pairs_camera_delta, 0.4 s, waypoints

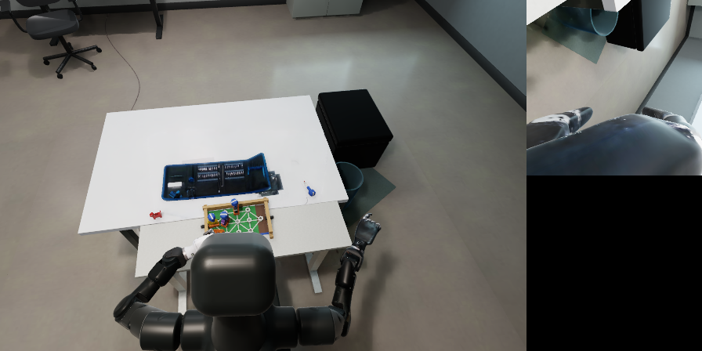R 466 201 1220, 36 -25 90, 13 -94 -32, 47, tips -34 81 169, -36 148 180, -33 94 115, -52 94 112, -70 99 108. L -204 259 1237, 32 -39 86, 92 -8 -38, 45, tips 3 84 165, 5 150 179, 14 99 111, 32 102 111, 50 107 111. Camera 1237, 2 -57 -82

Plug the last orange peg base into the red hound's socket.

R: position x=+0 y=+0 z=+0 grip=+5 thumb thumb_x=+0 thumb_y=+0 thumb_z=+0 index index_x=+0 index_y=-1 index_z=+0 | L: position x=+29 y=-12 z=+11 rotation rx=+8.5 ry=-2.1 rz=+28.6 grip=-9 index index_x=+0 index_y=+0 index_z=+0 little little_x=+0 little_y=+0 little_z=+0
